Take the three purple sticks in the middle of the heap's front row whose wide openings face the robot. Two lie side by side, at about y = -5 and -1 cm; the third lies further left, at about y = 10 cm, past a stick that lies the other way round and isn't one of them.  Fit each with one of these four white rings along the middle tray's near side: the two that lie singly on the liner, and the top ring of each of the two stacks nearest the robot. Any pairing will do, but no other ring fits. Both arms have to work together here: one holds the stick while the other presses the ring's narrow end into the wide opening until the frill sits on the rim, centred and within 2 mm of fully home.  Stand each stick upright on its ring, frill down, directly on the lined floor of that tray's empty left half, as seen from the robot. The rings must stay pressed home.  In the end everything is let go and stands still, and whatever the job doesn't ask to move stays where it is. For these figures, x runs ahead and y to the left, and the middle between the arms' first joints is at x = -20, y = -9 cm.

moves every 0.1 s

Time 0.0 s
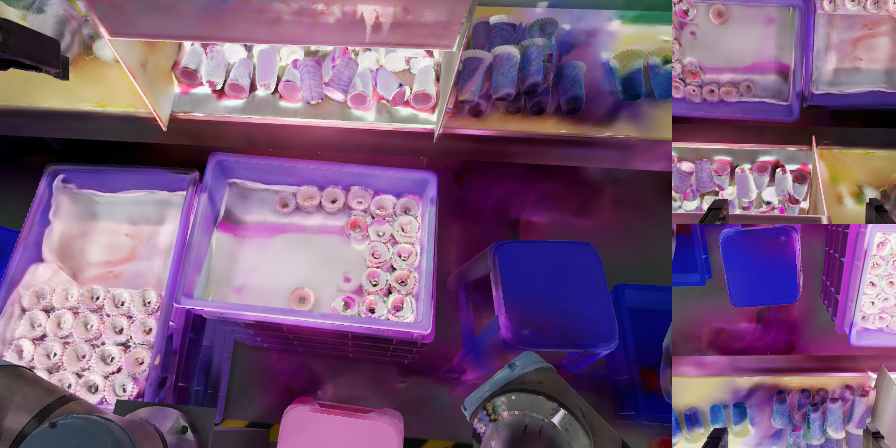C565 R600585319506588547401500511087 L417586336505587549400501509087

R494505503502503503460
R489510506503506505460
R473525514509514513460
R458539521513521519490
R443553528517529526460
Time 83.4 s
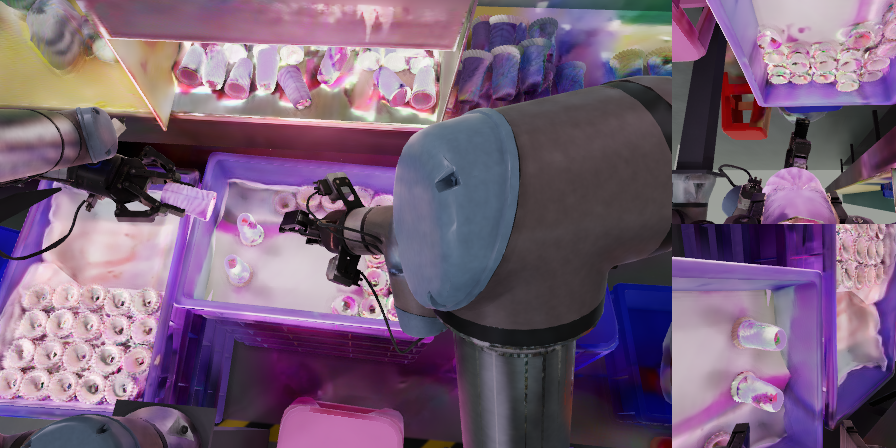C565 R472697335434571527429430508062 L430667340592534479523500597042

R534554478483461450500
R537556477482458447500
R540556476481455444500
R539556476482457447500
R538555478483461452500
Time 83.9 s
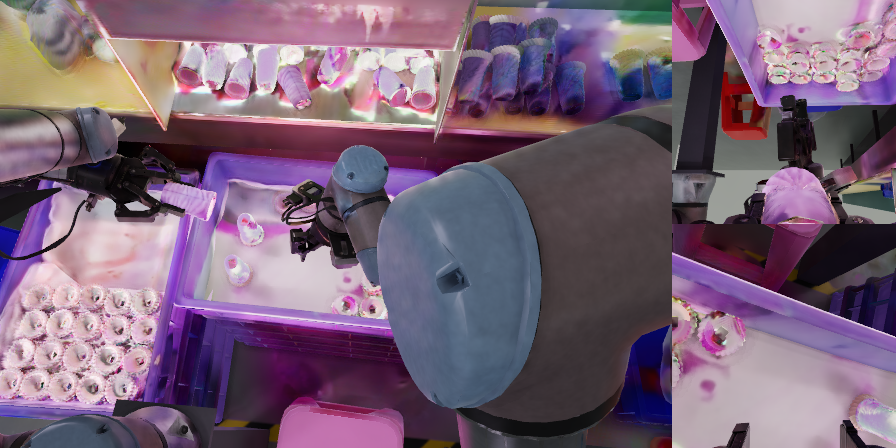C565 R482715329477597492405476481062 L430667340592534479522500597042

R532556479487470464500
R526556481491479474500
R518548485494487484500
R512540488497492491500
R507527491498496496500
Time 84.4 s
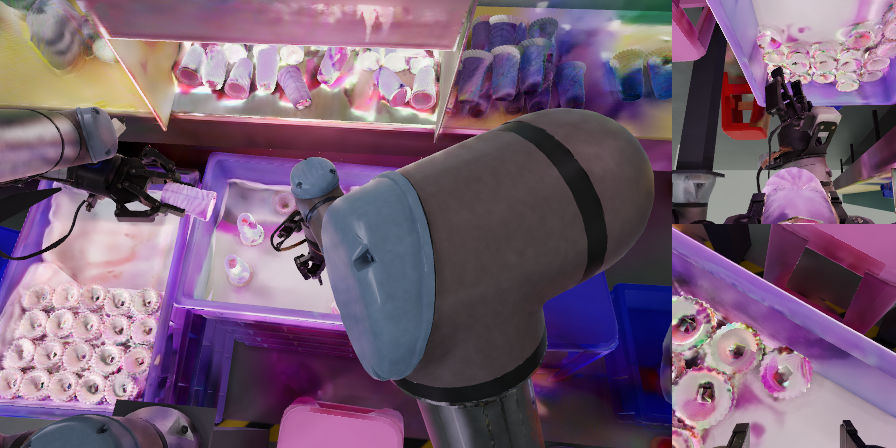C565 R490730324506598481408499461062 L430667340592534479522500597042

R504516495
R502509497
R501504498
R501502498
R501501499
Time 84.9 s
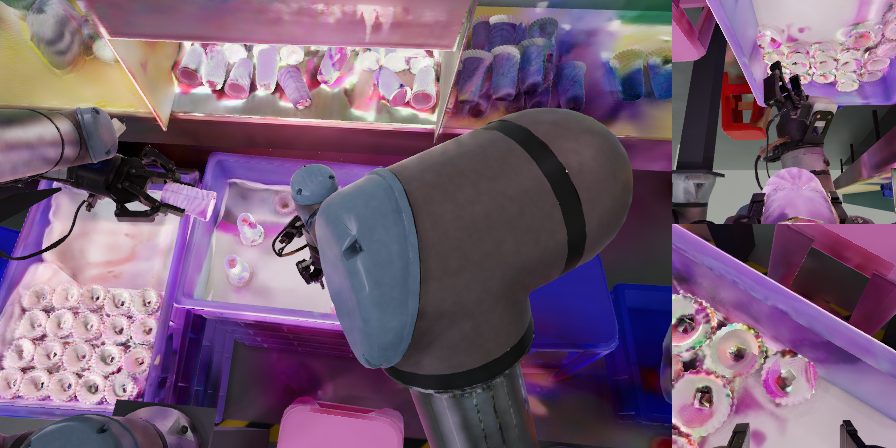C565 R490733323507598481408499460062 L430667340592534479522500597042

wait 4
R501504498
R502508496499499499500
R503519491498499498500
R505529487496498497500
R506538483495497497500
R506543482495497497500
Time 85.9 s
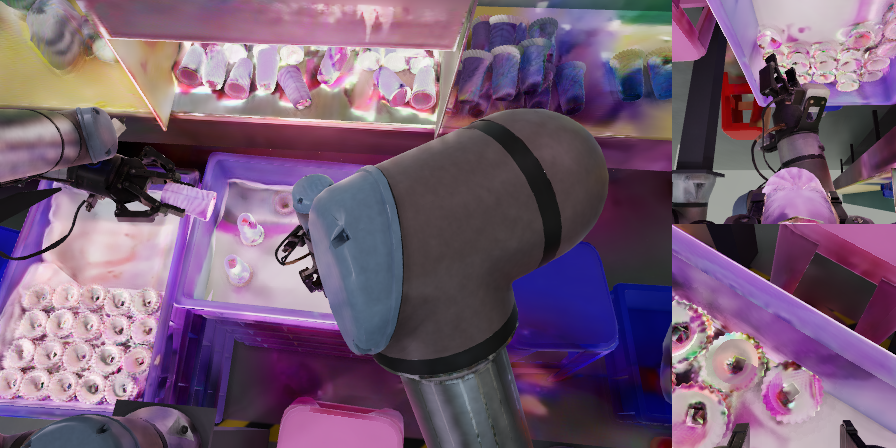C565 R492739320510597478409500459062 L430667340592534479522500597042

R505541484496497498500
R504537487497498499500
R503531490
R502526493
R502522495
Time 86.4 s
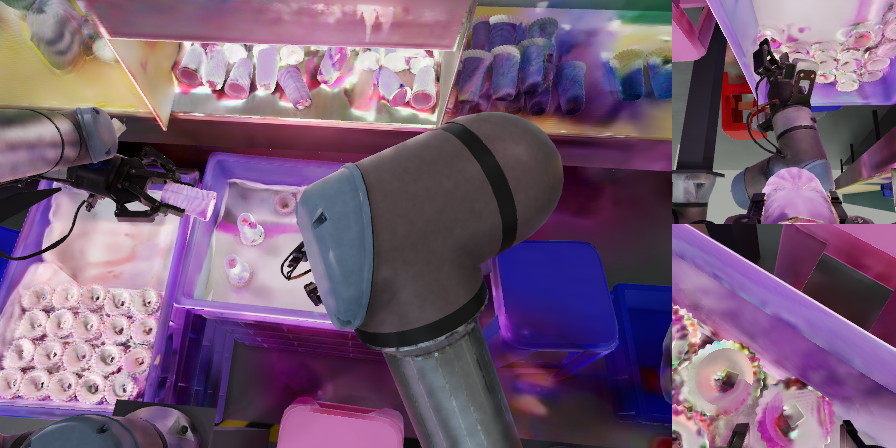C565 R493750316512596475410500457062 L430667340592534479522500597042

R501518496
R500515497
R500513498
R500510499
R499508500
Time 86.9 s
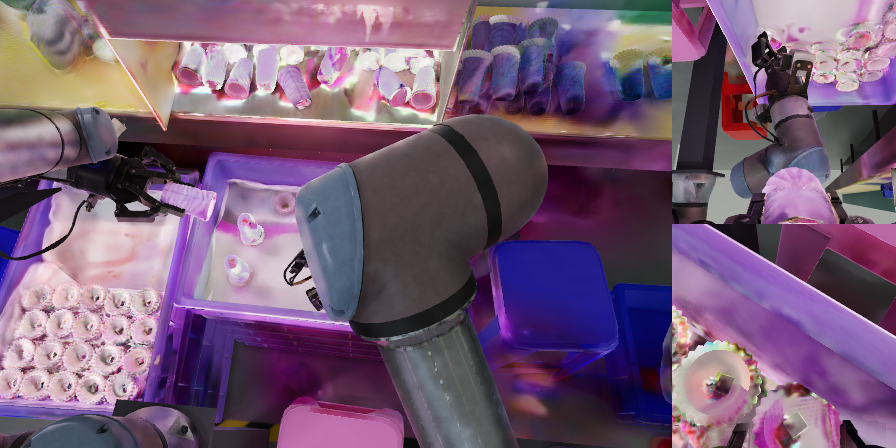C565 R494755315512596475410500457062 L430667340592534479522500597042

R499505501500500500460
R499503501500500500460
R499501501500500500460
hold
R499500501501500500460
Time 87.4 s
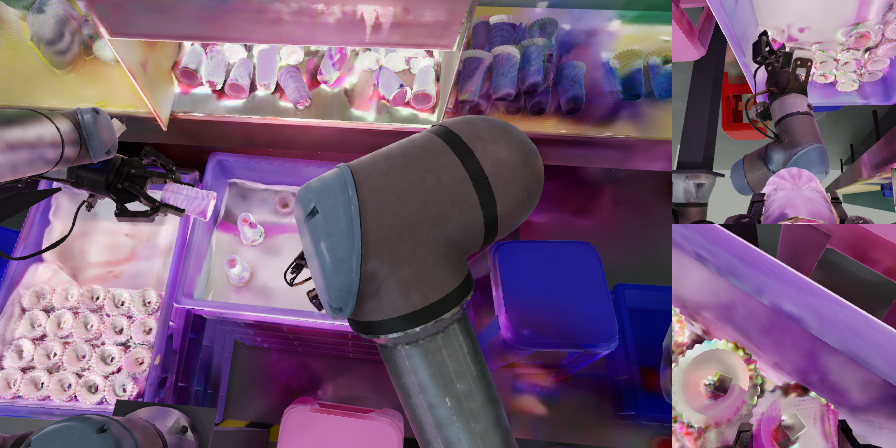C565 R494756315512596475410500457056 L430667340592534479522500597042

R499500501501500500460
R499500501501500500460
hold
hold
hold
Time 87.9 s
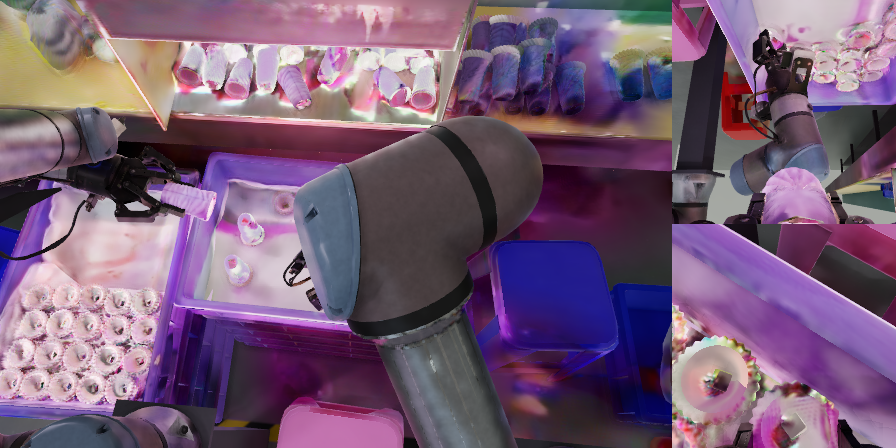C565 R494756315512596476410500457056 L430667340592534479522500597042

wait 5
R500497500
R500495500
R500485501
R499476502
R498460506
R498447509
R496433514502499503490
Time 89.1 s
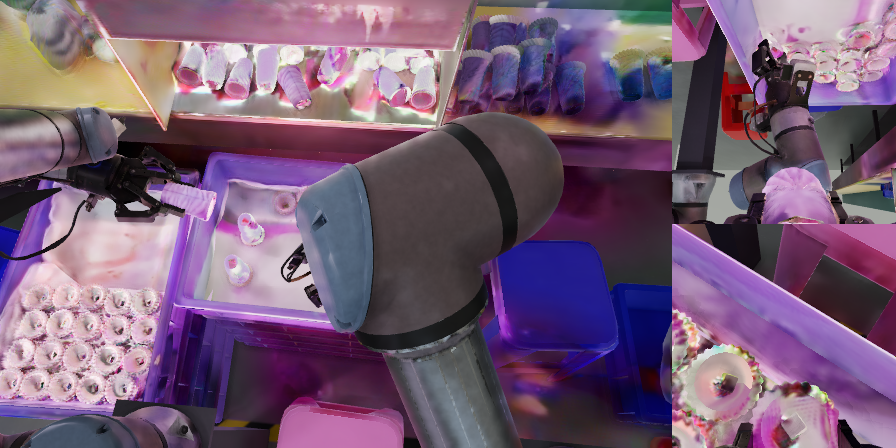C565 R494748316512596475410500457056 L430667340592534479522500597042

R494422518505498505490
R489421521514494514490
R483423522522490522490
R477428522533485531490
R473431521540482537490
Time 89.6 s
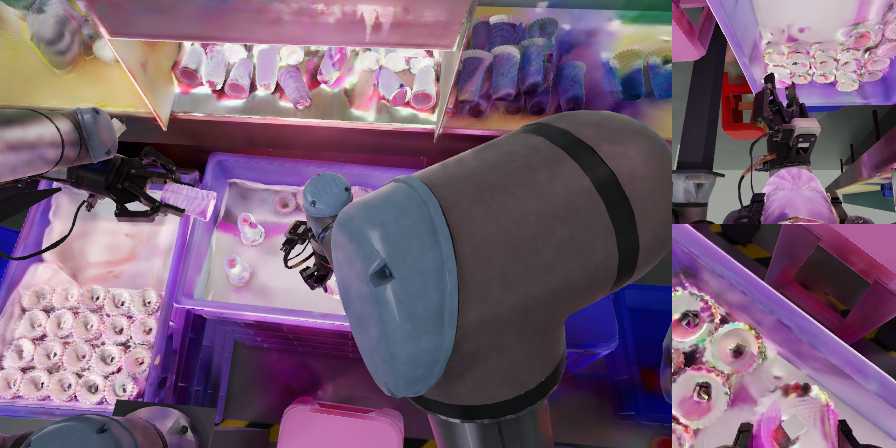C565 R490726322497600492414493450056 L430667340592534479522500597042

R471432520545480540490
R470432519548479542490
R469431518549478542490
R469429518549478543490
R466428516549477544490
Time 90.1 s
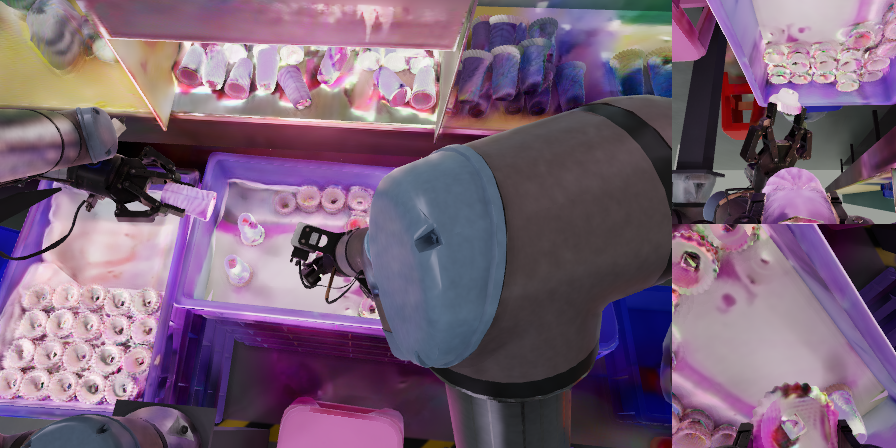C565 R480707328453583531431488428056 L430667340592534479522500597042

R463425516549477545490
R452422515545475547490
R442422514541473547490
R434426512533472545490
R430432509526471542490
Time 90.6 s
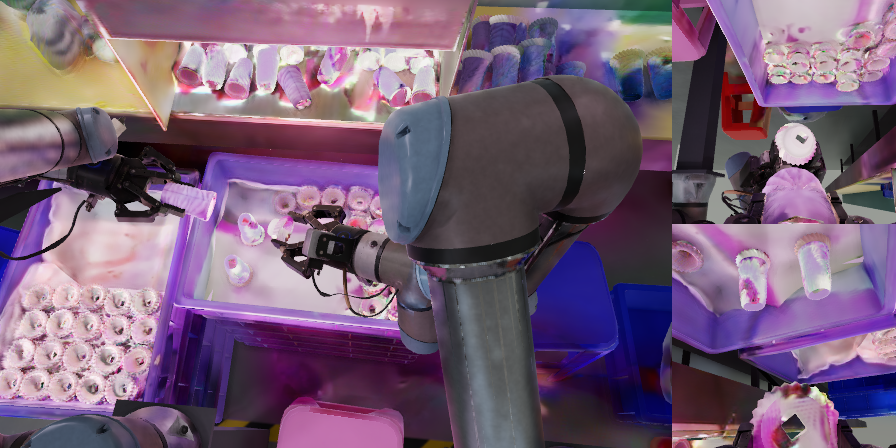C565 R464684334414532540456495410056 L430667340592534479522500597042

R440448505518475533490
R451461501513479525490
R467476499508485515490
R480486499505491509490
R489493499503495504490
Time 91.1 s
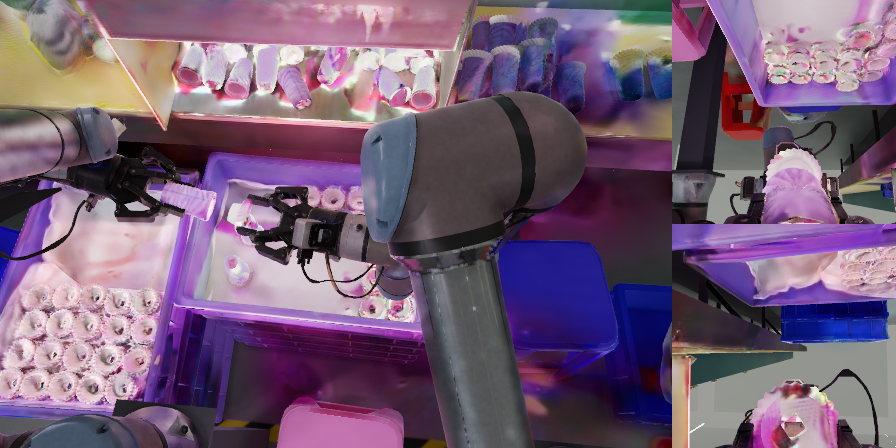C565 R450673335403505525475499403056 L430667340592534479522500597042

R495497500502497502490
R497498500
hold
hold
hold
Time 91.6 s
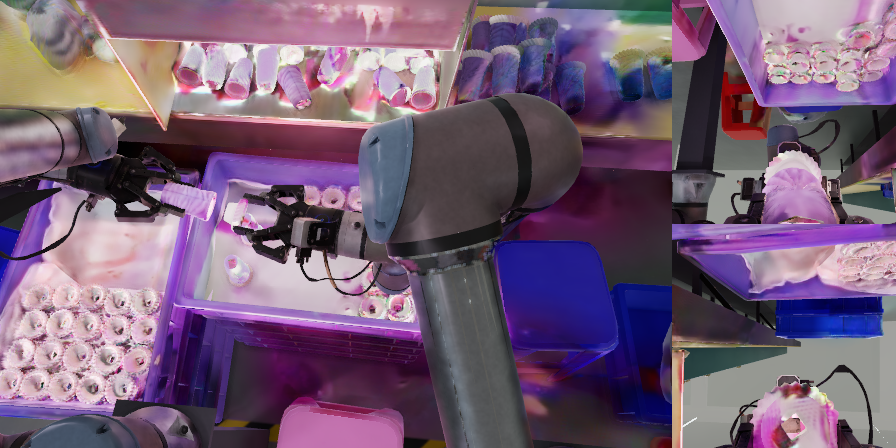C565 R449672335403503523477500403056 L430667340592534479522500597042

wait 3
R498499500
R495497500
R489494501
R483490503
R479488504
R477488505
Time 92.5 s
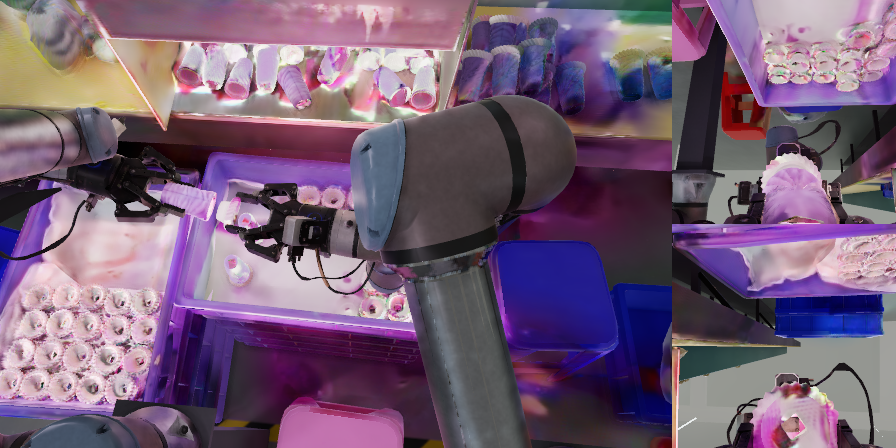C565 R446671335403503523477500403056 L430667340592534479522500597042

R478490505
R480491505
R483493504
R486494504
R488495503
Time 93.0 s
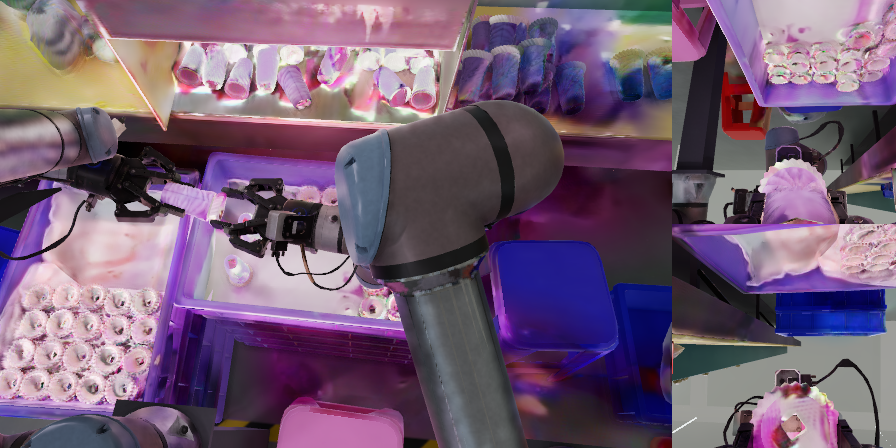C565 R440669337403503523477500403056 L430667339592534479523500597042

R489496503
R492497502
R493497501
R495497500
R496497500
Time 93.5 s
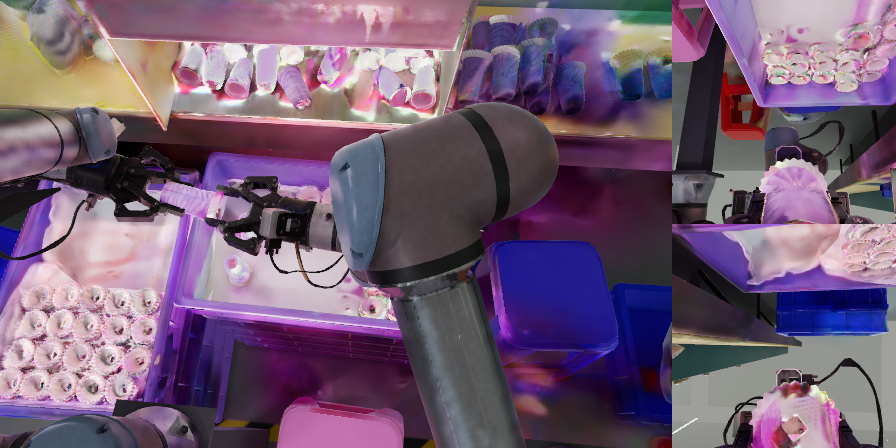C565 R438668337403503523477500403056 L430667340592534479522500597042

R497497500
R498497499
R498497499
R498497499
R498497499
R498498499
R498498499
R498498499
R499498499
R499498499
R499498499
R499498499500500500514
R499498499500500500514
R499498499500500500514
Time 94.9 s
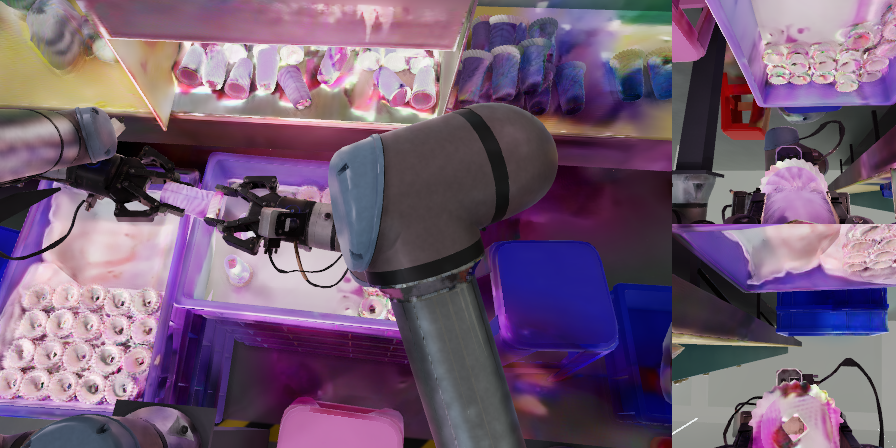C565 R438668338403503523477500403056 L430667340592534479522500597042

R499498499500500500514
R499498499500500500513
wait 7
R503501499
R507502498
R517505499499501500500
R528507501499502499500
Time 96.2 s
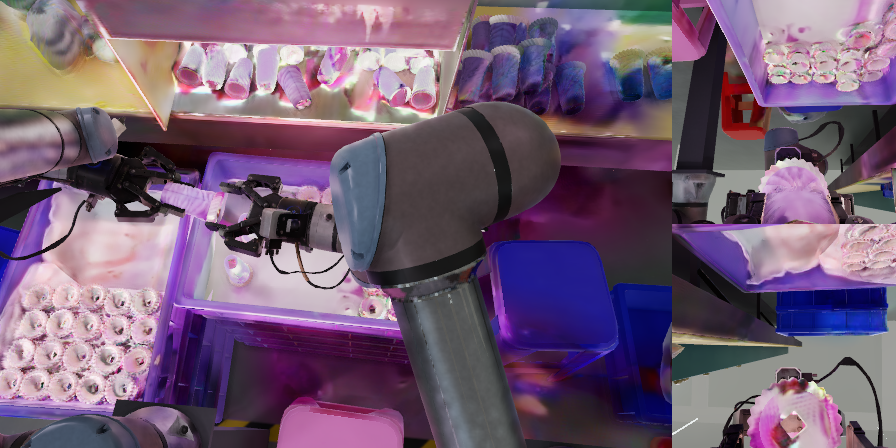C565 R439668337403504523477500403069 L430667339592534479522500597042

R537508516497509497500 L502504501500501503490
R545508530495515494500 L504508501501501506490
R550507554491525490500 L511522502503501516490
R553506573488533486500 L517533503505502524490
R556506587486539484500 L525551505508502537490
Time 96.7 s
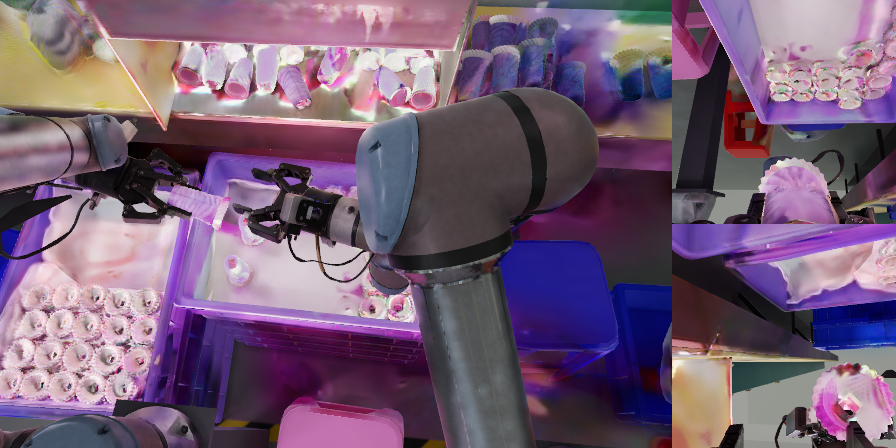C565 R452670349409513540459496409069 L433672340587545478524501597042

R558507596485543482500 L532564507511501547490
R560507600484545481500 L537576511514500557490
R561507601483545480500 L541583515517499564490
R557505594484543481500 L543587519519498567490
R555503589485541482500 L544587522521497568490
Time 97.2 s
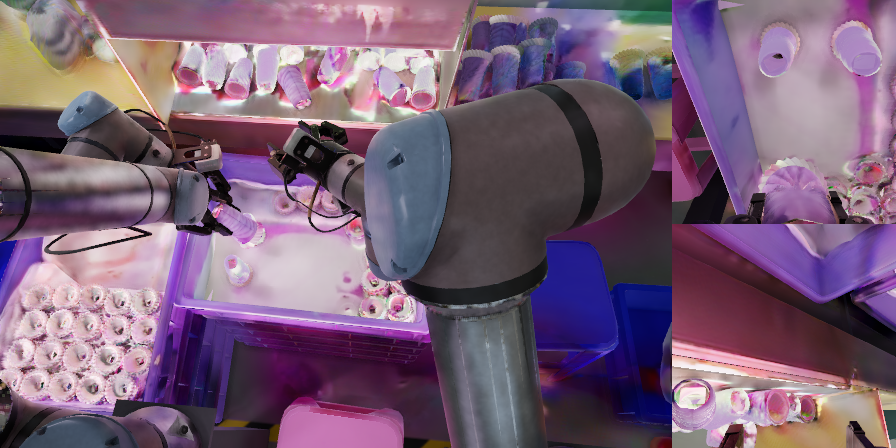C565 R469672379441537571422494438069 L444697341544588483526505596042

R544501570489533485500 L540590522521497560490
R535499554491526489500 L536593520520498552490
R522498534495517493500 L526596515515499536490
R513498520497510496500 L518600509511500523490
R507498511499505498500 L511590505506500513490
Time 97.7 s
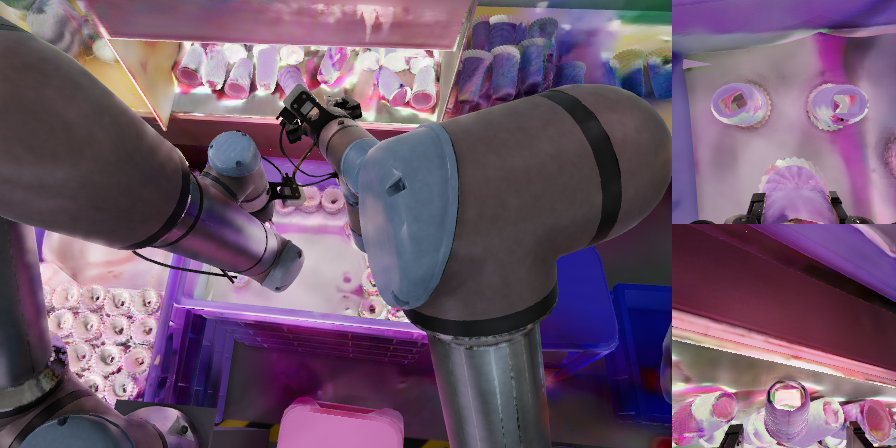C565 R479672394465549580408499460069 L453725347497600500523501597042

R503499505 L505581502503500507490
R501499503 L502563500502500503490
L501548500
L500533500
L500522500
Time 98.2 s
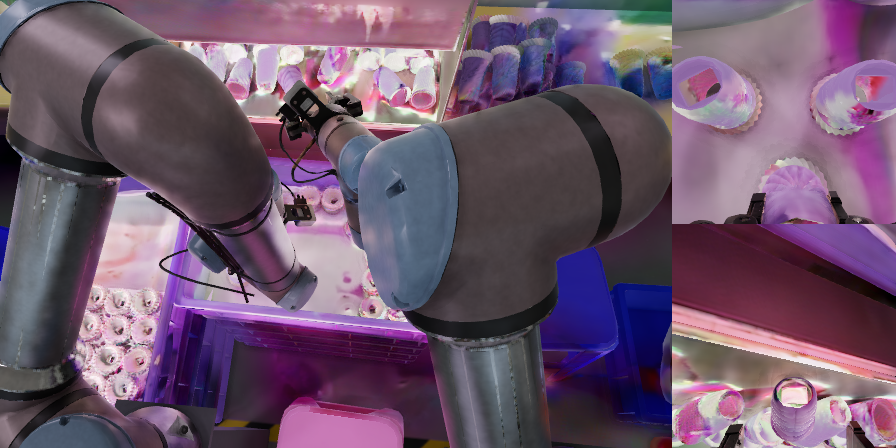C565 R479672395466550580408500462069 L454743347493600502523500597042

L500514500
L501510500
L501507501
L501505501
L501503501
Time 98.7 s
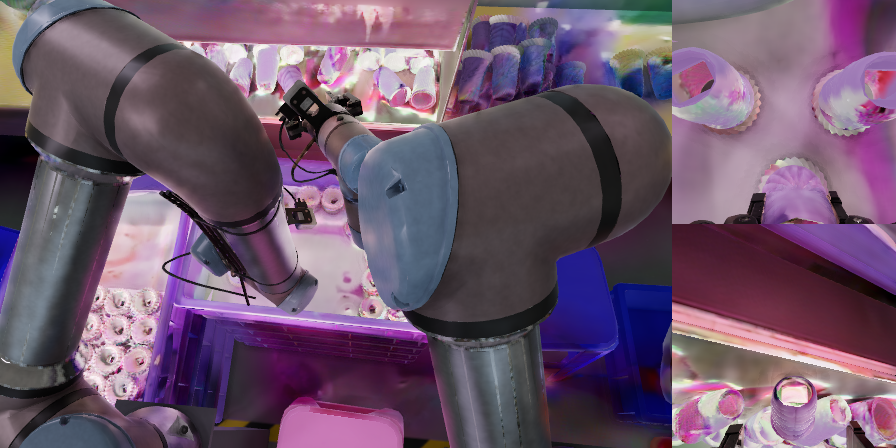C565 R479672395466550580408500461069 L454746347493600502523499597042

L501502501
hold
hold
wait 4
L499500499500500500520
L499500499500500500520
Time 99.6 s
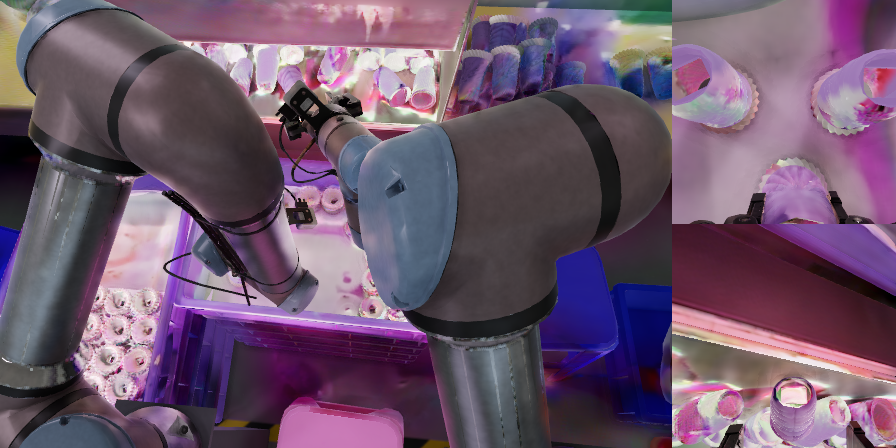C565 R479672395466550580408500461069 L454747347493600502523499597042

L499500499500500500520
L499500499500500500520
L499500499499500500519
hold
hold
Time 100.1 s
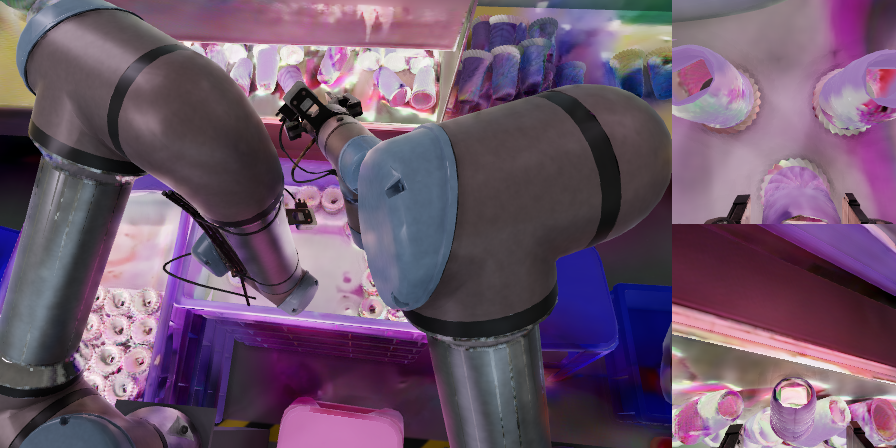C565 R479672395466550580408500461069 L454747346493600502523500597062

hold
hold
L501499502
L501499502
hold
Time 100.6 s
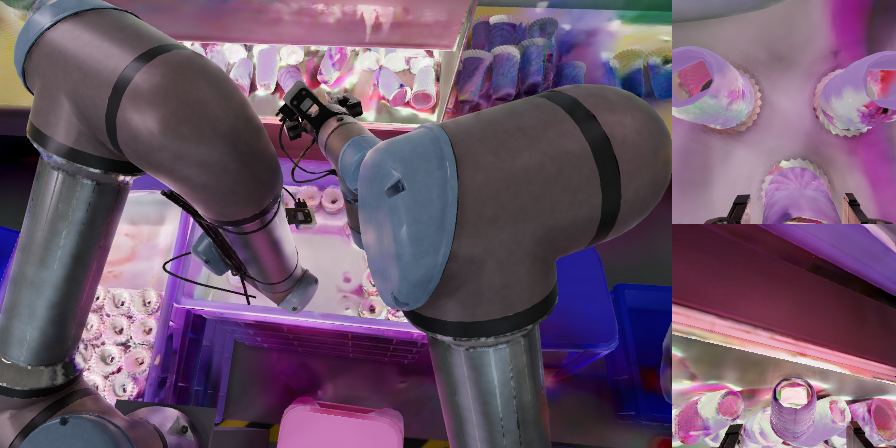C565 R479672395466550580408500461069 L454747347493600502523500597062

hold
L500495500
L500490500
L500474500
L500461499
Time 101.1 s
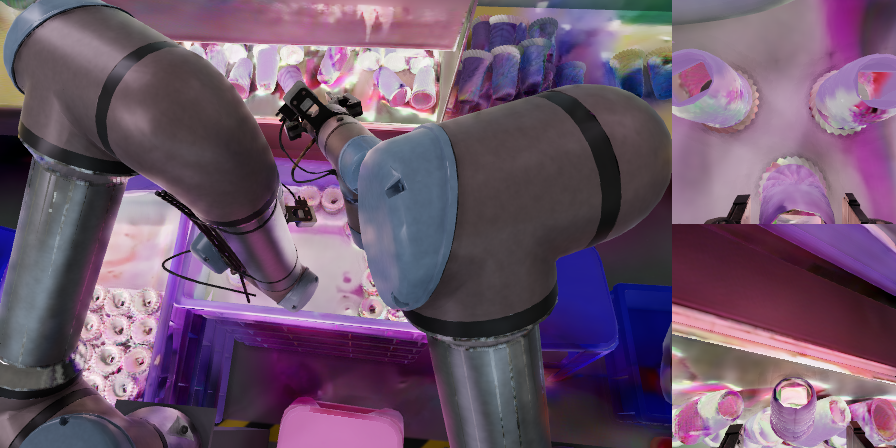C565 R479672395466550580408500461069 L454744347493600502523500597062

R499502503500500500493 L500442499
R497503505500500500493 L500428499
R493509514500501500493 L493416499500500498500
R490514521 L486409498499500496500
R486518527 L467411496496500489500
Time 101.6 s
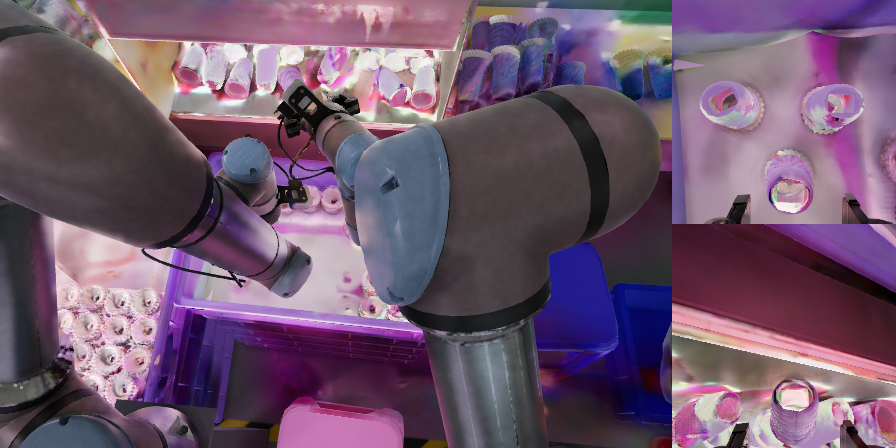C565 R478674398467550580408500462062 L453722348495600502523500597062

R485521530 L450415495494500482500
R485521530 L432422494493500475500
R486520528 L420428494492500469500
R488517525 L411432494492500466500
R490515522 L407433494492500463500
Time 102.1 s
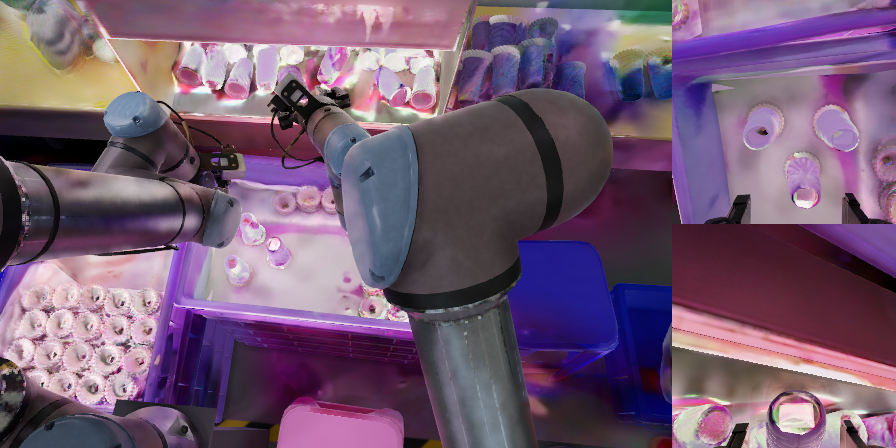C565 R474680406467550580407500462062 L433699346520598493523502597062

R493511517 L409435495493500464500
R494509512 L413437495493500465500
R496506508499501500460 L429448496495499471500
R497504504499501500460 L444458497497499477500
R498502502500500500460 L463472498498499485500
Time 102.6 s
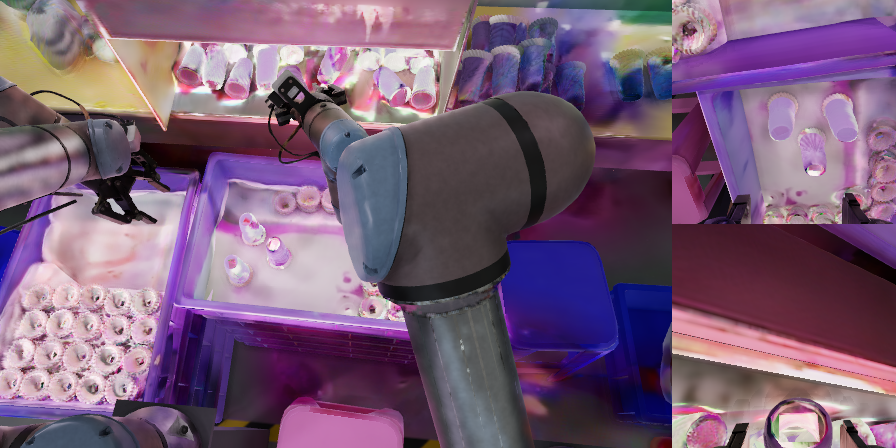C565 R473682410467550580407500463057 L410682345551585487523501597062

L478484498499499491500
R499501501500500500460 L488493499499499495500
R499500501500500500460 L495498499
R500500500500500500460 L498500499
R500500500500500500460
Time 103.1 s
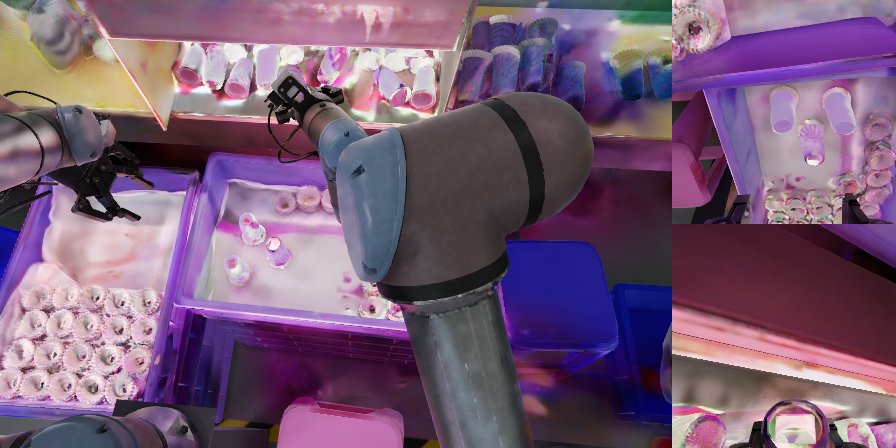C565 R472682410467550580407500463039 L405679345556582487523500597062

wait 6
R502500500
R503500500
R507499501
R511498501
R515499502500501500490
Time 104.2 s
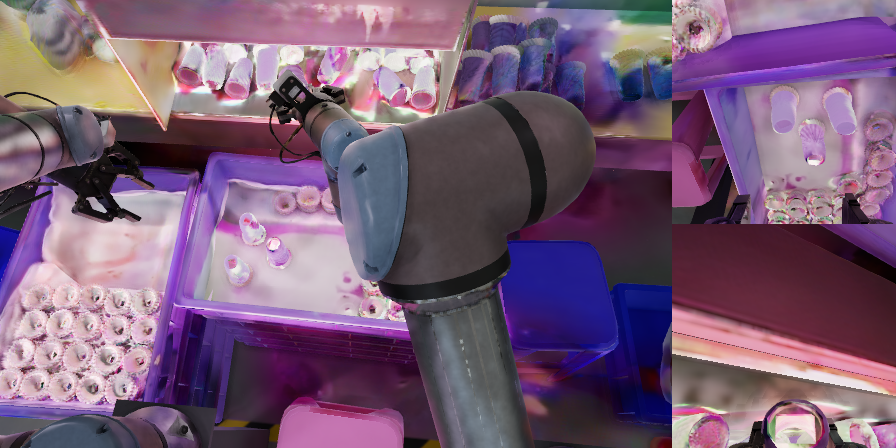C565 R473682410467550580407500463039 L405679345556582487522500597062

R517499502500502500490
R517499502
R516500502500503500490
R513500502
R511500502
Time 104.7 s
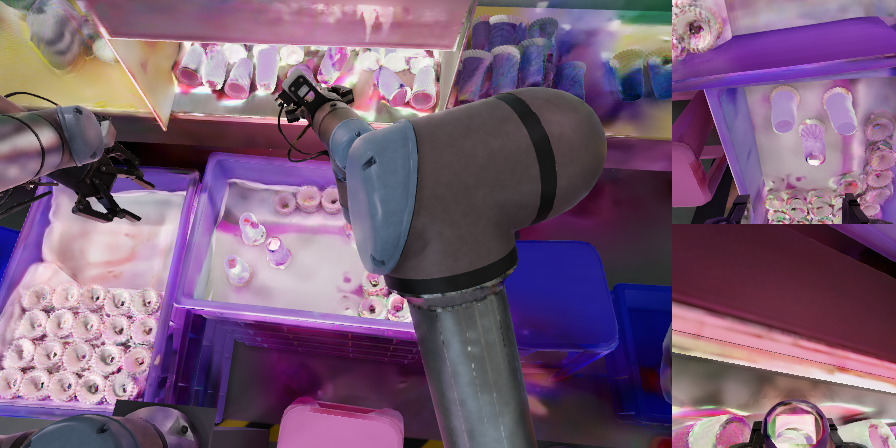C565 R478682410469550581407500464039 L405679345556582487522500597062

R508500501500502500517
R506500501500502500517
R504500501500501500517
R503500501500501500517
R502500501500501500516
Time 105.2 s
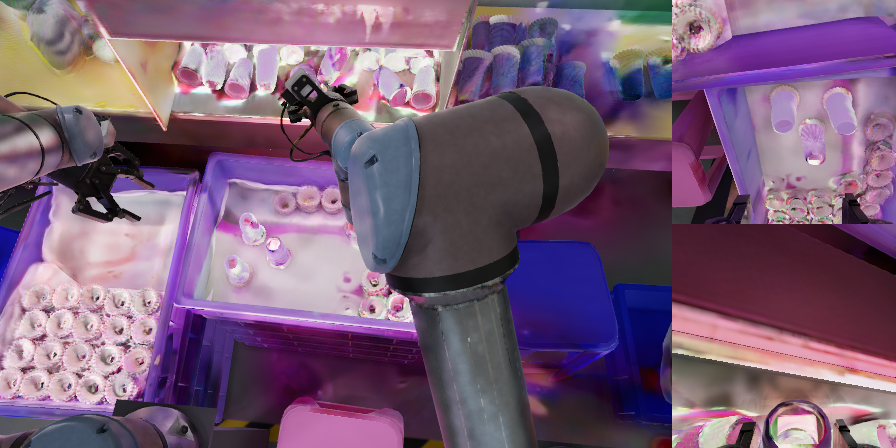C565 R479682411470550581406500466055 L405679345556582487522500597062

hold
hold
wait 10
R500499497
R501498494
R504493486
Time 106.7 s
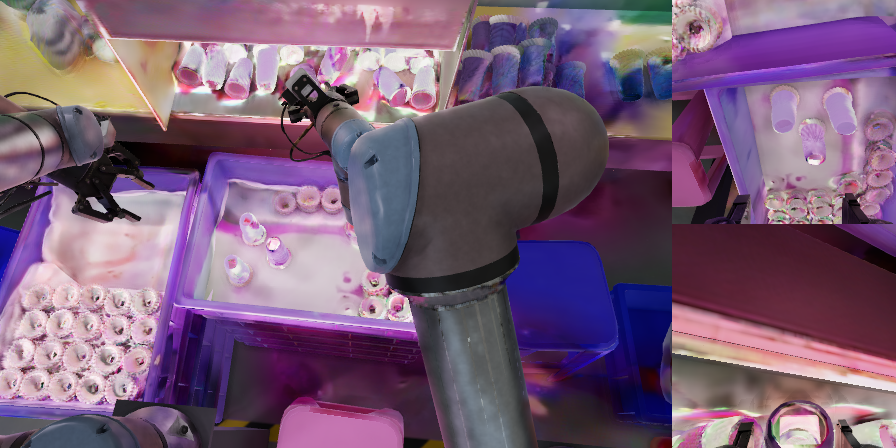C565 R480682410471550582406500466056 L405679345556582487522500597062

R507487480
R512481470
R517477463
R526475453
R533474446
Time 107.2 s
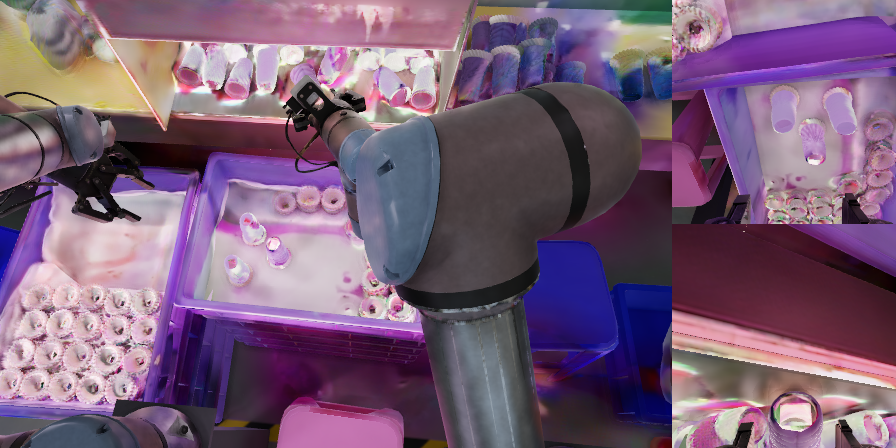C565 R483677401470550581406500466056 L405679345556582487522500597062

R539473439
R543472434
R543473434
R543474436
R535479447
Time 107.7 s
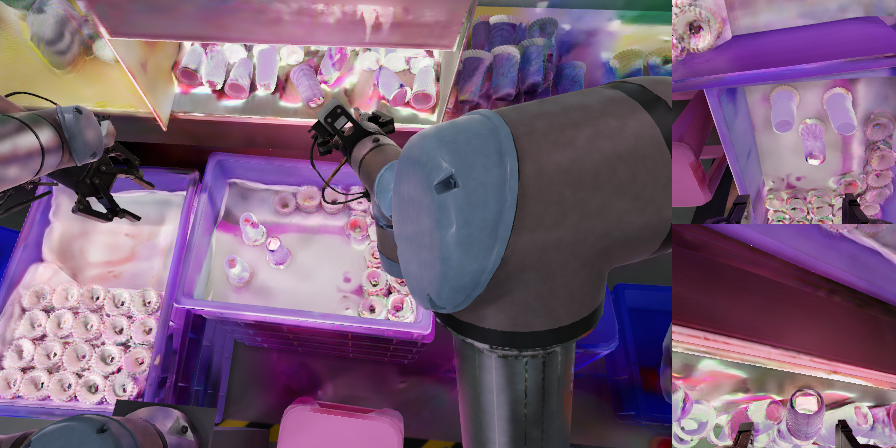C565 R495670382470550581406500466056 L405679345556582487522500597062

R528483458
R518489473
R511493484
R506495492
R504497496
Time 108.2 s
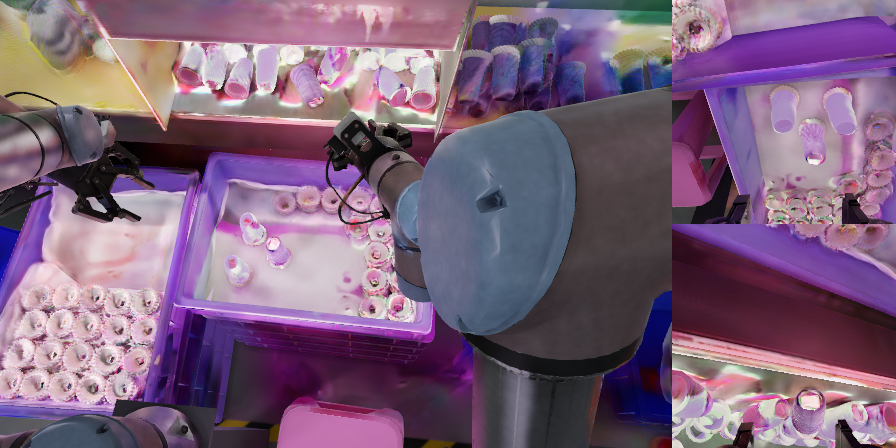C565 R501667374470550581406500466056 L405679345556582487522500597062

R502498498
R502498499
hold
hold
hold
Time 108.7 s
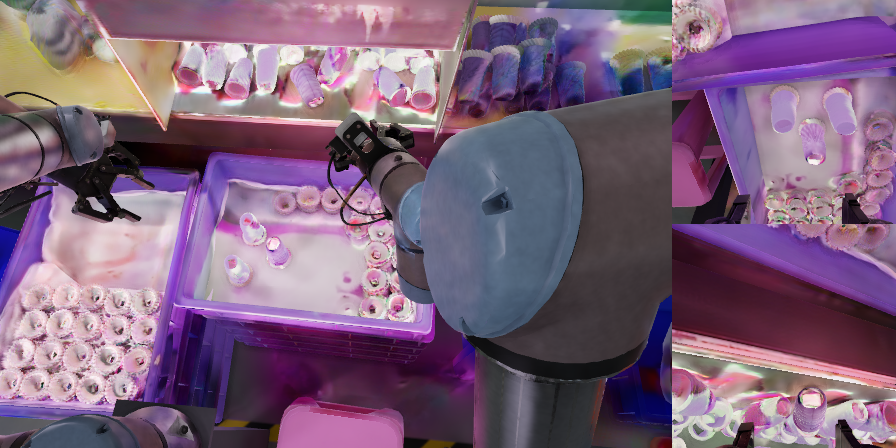C565 R501666374471550582406500466056 L405679345556582487522500597062

hold
hold
hold
hold
hold
